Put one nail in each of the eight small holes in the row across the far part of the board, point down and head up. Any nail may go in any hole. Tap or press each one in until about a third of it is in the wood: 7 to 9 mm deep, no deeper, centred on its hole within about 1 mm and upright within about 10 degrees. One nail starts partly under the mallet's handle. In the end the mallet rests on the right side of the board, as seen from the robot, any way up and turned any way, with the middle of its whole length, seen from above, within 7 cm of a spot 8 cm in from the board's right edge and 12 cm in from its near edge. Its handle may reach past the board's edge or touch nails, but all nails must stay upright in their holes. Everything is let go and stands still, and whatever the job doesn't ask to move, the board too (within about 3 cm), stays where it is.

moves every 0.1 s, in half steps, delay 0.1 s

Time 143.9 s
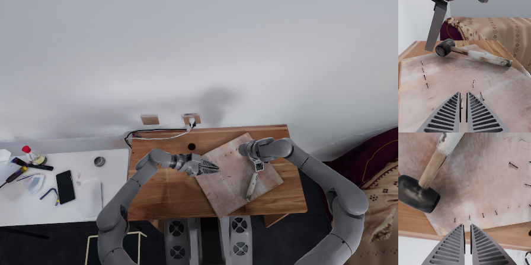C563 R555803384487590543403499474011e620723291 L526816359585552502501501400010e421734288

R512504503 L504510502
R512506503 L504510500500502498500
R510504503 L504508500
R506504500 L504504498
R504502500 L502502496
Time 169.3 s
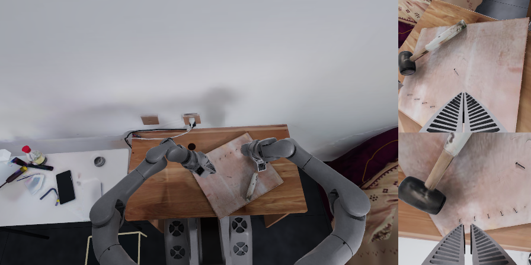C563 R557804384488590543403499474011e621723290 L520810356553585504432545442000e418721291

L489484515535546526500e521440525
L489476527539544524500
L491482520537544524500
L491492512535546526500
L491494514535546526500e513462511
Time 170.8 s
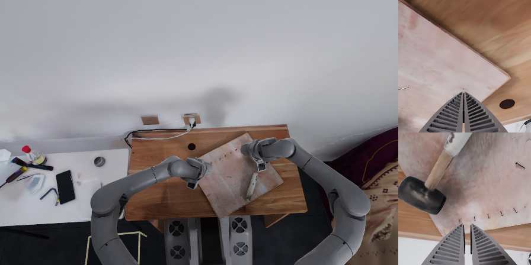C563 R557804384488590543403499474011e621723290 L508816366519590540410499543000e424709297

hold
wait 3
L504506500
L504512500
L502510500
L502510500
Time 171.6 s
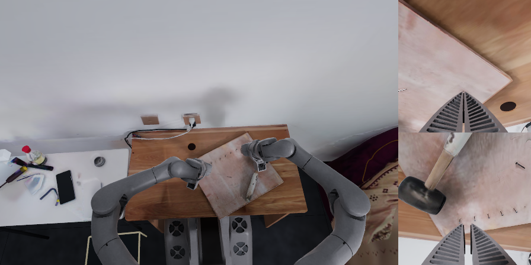C563 R557804384488590543403499474011e621723290 L508818366519590540410500543000e424709297

L502512500
L502508500
L502506500
L502508500
L500510500
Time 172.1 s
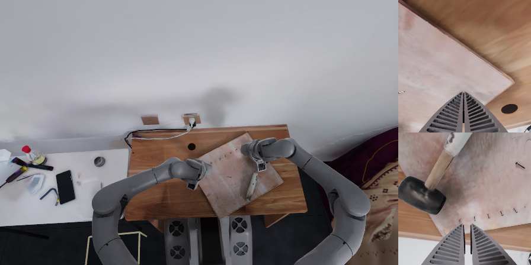C563 R557804384488590543403499474011e621723290 L509820366519590540410500543000e424710297

L500508500
L502506500
L500508500
L500506500
hold
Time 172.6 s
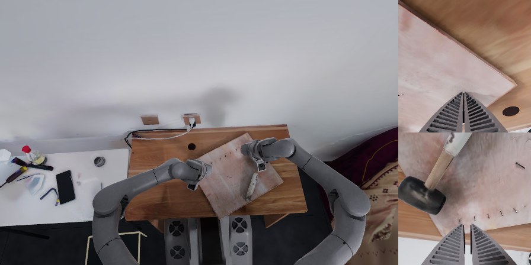C563 R557804384488590543403499474011e621723290 L509821366519590540410500543000e425711297

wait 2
L500500500500500502514
L500498502500500502512
L504492506500500500509
L506486508
L506488506
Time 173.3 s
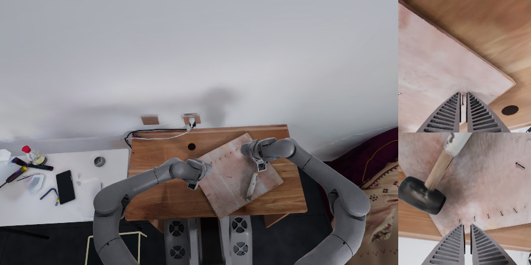C563 R557804384488590543403499474011e621723290 L509821367518590540409499542010e425711297

L506490504
L506492500
L504494498
L504496496
L502496498
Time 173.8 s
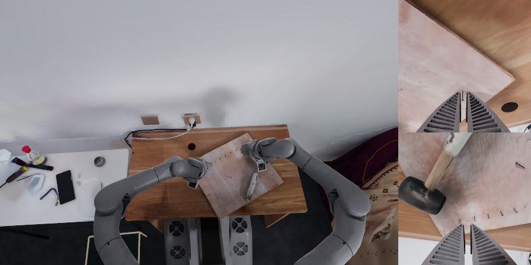C563 R557804384488590543403499474011e621723290 L509820368518590540409499542010e426710298

L502496498
L502496498
L502498498
hold
hold
L502498498500502500489
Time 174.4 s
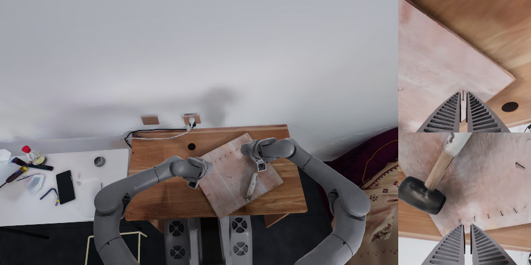C563 R557804384488590543403499474011e621723290 L509820368519590540410500543010e426710298

L502500498500502500489
hold
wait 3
L500504498
L500508498
L498510496
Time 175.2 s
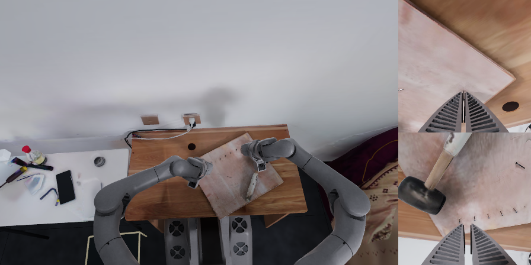C563 R557804384488590543403499474011e621723290 L510820368519590540410500544003e426710298

L498512494
L498514494
L498516492
L498516492
L498514492
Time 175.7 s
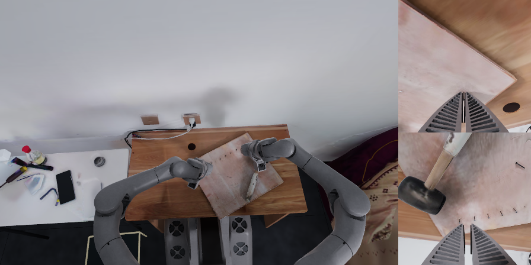C563 R557804384488590543403499474011e621723290 L510821368519589541410499544003e426711297

L500504500
L500500504
hold
hold
hold
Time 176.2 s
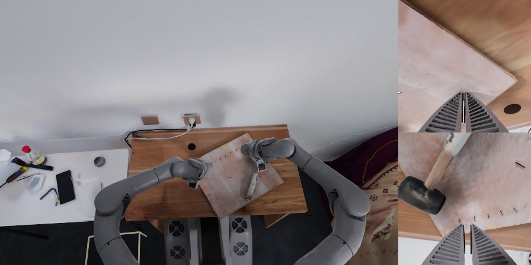C563 R557804384488590543403499474011e621723290 L510821368519590540410500544003e426711298

hold
R500500500496504504500 L498500500498498500514
R498500498492510508500 L498500500498498500509
R496500494485520515500 L498486500500500500507
R494498492479528519500 L496472500
R492498492475536525500 L478448499
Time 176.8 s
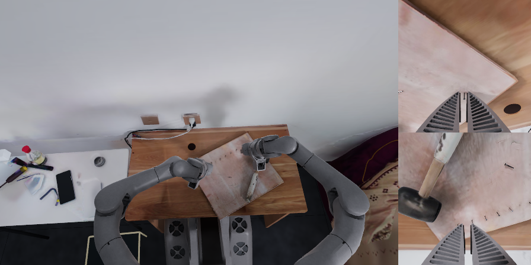C563 R557805382484592535402489485011e620723291 L510820367519590539410500544011e425710297

R487498485470540528500 L462430500
R489502479468544528500 L434436501
R491506476468544528500 L416450500
R491512474466542528500 L418472496
R493514472466542528500 L428486496
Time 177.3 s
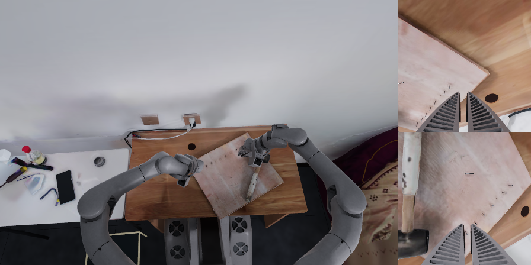C563 R553804376468593517410465526011e619724291 L497807366520590539410500544011e416703292

R492514470466542528500 L444496499
R494516466466544528500 L458498504e477508481
R494518466466544528500 L478498505e489510489
R492520464466542528500 L488508497
R490520463466542528500 L494504500
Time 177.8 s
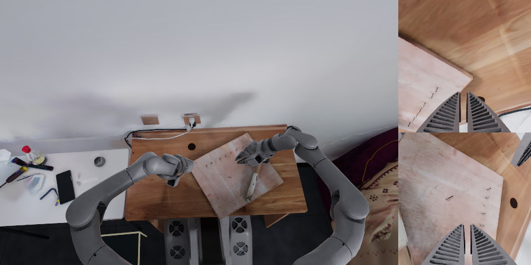C563 R548806368447585506439457567011e623729286 L488806366520590539410500544011e409702286

R490520463464542528500 L496500502
R490524461464542528500 L496500502
R490526461466542528500
R490528461465540526500
R490530461465540526500
